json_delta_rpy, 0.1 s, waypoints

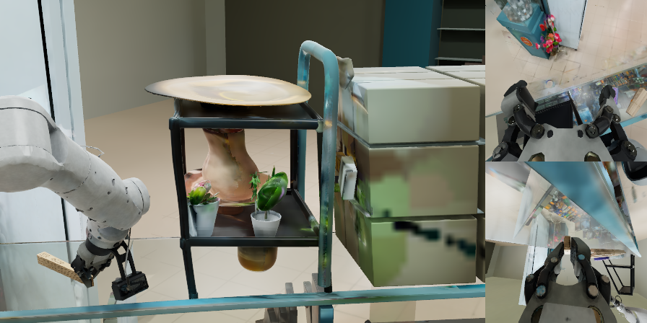R 288 -513 45, 42 36 -83, -69 72 -3, 12. L 555 329 422, 78 -24 -57, -30 -95 -1, 120. Camera -890 -759 622, 96 -7 -27, -8 -100 -1

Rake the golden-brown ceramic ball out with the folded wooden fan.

{"right": {"position": {"x": -29.4, "y": -35.5, "z": 3.3}, "rotation": {"roll": -2.6, "pitch": 1.0, "yaw": -2.9}, "grip": 0.00}}
